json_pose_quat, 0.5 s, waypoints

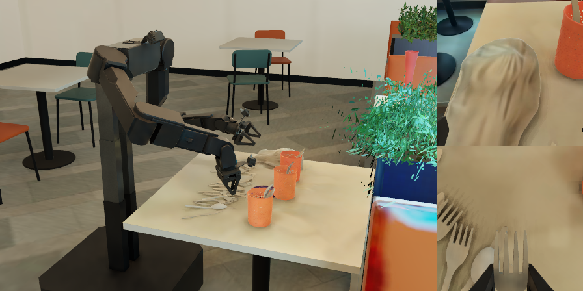R 488 -206 77, 15 10 -98, 60 -80 2, 23. L 440 251 117, 92 5 -38, 4 -100 -2, 99. Camera 1003 -1722 833, -33 88 -34, 94 35 0
{"right": {"position": [0.488, -0.206, 0.077], "rotation": [0.020, -0.944, -0.319, -0.089], "gripper": 0.023}, "left": {"position": [0.440, 0.251, 0.117], "rotation": [0.022, -0.830, -0.011, -0.556], "gripper": 0.099}}

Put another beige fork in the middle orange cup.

{"right": {"position": [0.558, -0.128, 0.182], "rotation": [0.033, -0.912, -0.206, -0.353], "gripper": 0.017}}
